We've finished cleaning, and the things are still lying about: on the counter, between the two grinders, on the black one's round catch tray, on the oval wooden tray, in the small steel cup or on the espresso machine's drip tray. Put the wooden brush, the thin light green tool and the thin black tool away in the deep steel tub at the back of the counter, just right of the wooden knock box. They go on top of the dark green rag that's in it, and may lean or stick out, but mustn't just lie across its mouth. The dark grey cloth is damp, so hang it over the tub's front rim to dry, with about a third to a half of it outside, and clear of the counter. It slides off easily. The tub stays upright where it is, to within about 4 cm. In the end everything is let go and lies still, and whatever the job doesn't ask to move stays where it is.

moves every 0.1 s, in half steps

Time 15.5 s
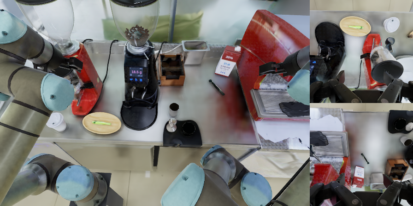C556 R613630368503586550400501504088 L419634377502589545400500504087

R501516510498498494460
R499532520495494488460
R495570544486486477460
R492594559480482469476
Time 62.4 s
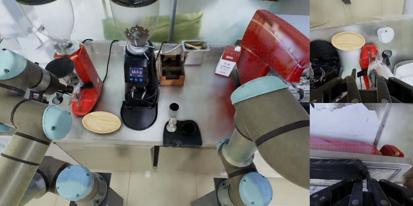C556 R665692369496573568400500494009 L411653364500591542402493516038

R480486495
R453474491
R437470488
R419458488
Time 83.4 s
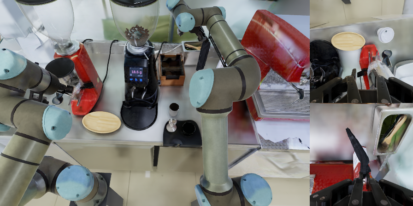C556 R580667468569572508497491600008 L411653364500591542402493516038

hold
hold
hold
hold
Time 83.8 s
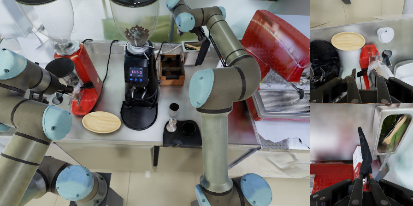C556 R580667468569572508497491600008 L411653364500591542402493516038

hold
hold
hold
hold
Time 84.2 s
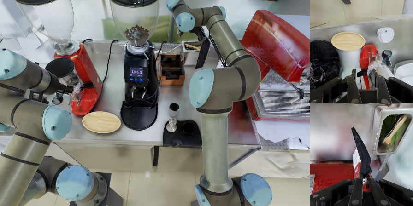C556 R580667468569572508497491600008 L411653364500591542402493516038

hold
hold
hold
hold
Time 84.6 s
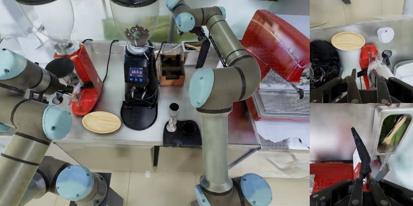C556 R580667468569572508497491600008 L411653364500591542402493516038

hold
hold
hold
hold
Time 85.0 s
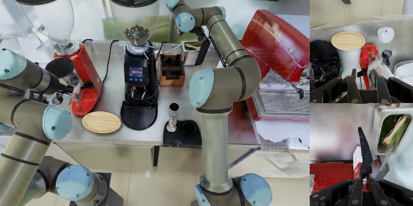C556 R580667468569572508497491600008 L411653364500591542402493516038

hold
hold
hold
hold
